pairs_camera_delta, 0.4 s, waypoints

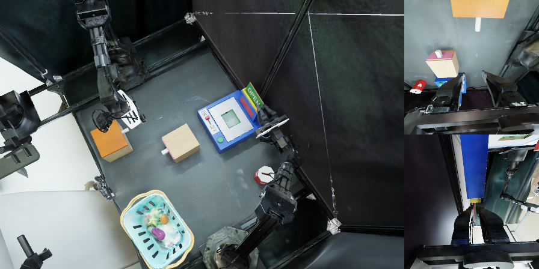R 225 -115 1073, -48 -84 23, -87 45 -18, 4. L -237 -74 1062, 18 18 97, -54 -81 25, 44. Camera 1193, 0 -30 -95

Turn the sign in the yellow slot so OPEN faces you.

R: position x=-3 y=-7 z=-17 rotation rx=+0.7 ry=+0.7 rz=-0.4 grip=-4 | L: rotation rx=+0.0 ry=+0.1 rz=+0.0 grip=+1
